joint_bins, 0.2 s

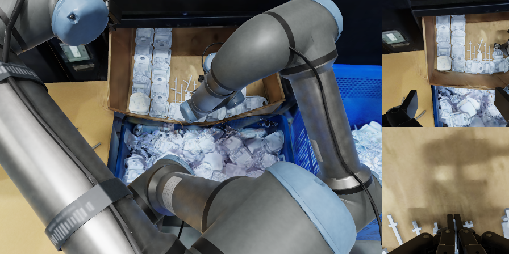R joints -56 -136 -108 -2 74 44, 671 -8 -34, 48 -1 -88, -21 -97 -11, 3. L joints -44 -53 -109 -84 70 40, 374 281 485, 52 3 -86, 1 -100 -3, 88. Camera -146 22 856, 55 5 -83, 5 -100 -3

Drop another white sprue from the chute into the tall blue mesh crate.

130 138 122 123 127 130 1 128 128 128 128 128 128 255
